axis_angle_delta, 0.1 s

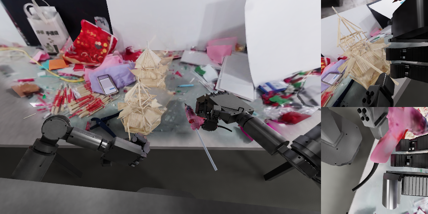R 400 -124 204, -16 33 -93, -98 9 20, 23, tips -60 -75 128, -67 -110 133, -37 -113 120, -6 -90 64. L 360 153 102, 90 19 -40, 10 -97 -22, 1, tips -58 99 110, -54 107 107, -27 120 111, -11 105 33. Base. Head 5 50. Camera 61 6 679, 64 7 -77, 9 -100 -1

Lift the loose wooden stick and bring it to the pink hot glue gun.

right position: -0.4 1.0 0.3; rotation: -0.54 -0.35 0.77 0.4; gripper: 1.0; thumb: 0.0 0.0 0.0; index: 0.0 0.0 0.0; middle: 0.0 0.0 0.0; ring: 0.0 0.0 0.0
left position: 0.1 -1.2 0.3; rotation: 0.75 -0.57 -0.33 2.6; gripper: 0.0; thumb: 0.0 0.0 0.0; index: 0.0 0.0 0.0; middle: 0.0 0.0 0.0; ring: 0.0 0.0 0.0
base: 0.0 0.0 0.0
head: -0.1 -0.1
